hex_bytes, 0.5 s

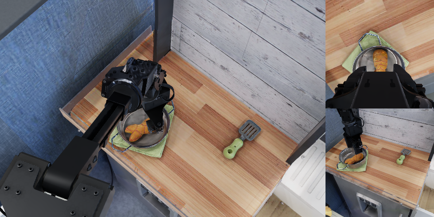R -28 698 284, -1 100 -2, 43 -2 -90, 42. Camera 769, 0 92 39, 100 0 0

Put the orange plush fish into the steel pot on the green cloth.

8107F26FF80280680C000
